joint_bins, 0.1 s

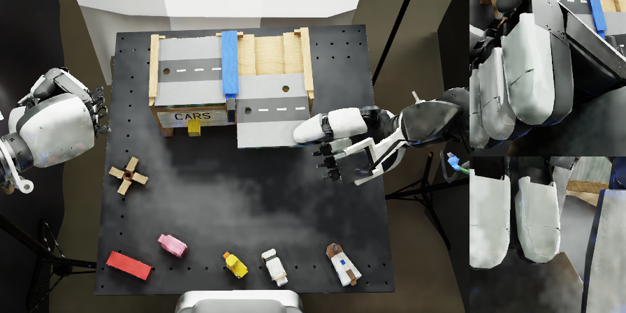R joints -20 -62 77 32 -48 28, 431 -75 118, 48 88 1, -3 1 100, 7, tips 40 88 65, 40 56 69, 22 74 4, 36 74 -10, 49 73 -28. L joints 30 -29 57 70 -38 75, 481 276 183, 70 22 -67, 28 -96 -2, 7, tips 25 -87 80, 24 -52 82, 23 -73 23, 39 -70 12, 57 -68 2. Camera 129 -10 839, 35 4 -94, 0 -100 -5

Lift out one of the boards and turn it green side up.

126 134 117 126 133 132 0 128 128 128 128 128 128 128 128 128 128 128 128 128 128 128 115 124 134 141 116 101 46 128 128 128 128 128 128 128 128 128 128 128 128 128 128 128
